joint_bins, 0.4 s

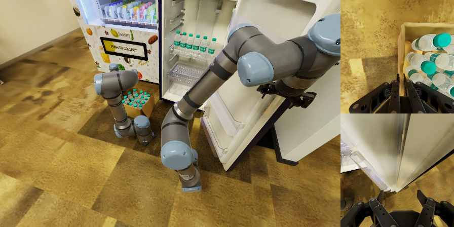R joints -139 -76 -44 -130 110 -46, 151 -453 727, 47 -1 -88, 0 -100 2, 88. L joints 146 -88 115 -117 -90 38, 148 676 151, -1 -1 -100, 30 -95 1, 12. Camera -402 -397 1095, 52 43 -74, 63 -77 0

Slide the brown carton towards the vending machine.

128 128 128 128 128 128 255 129 129 127 128 129 128 1
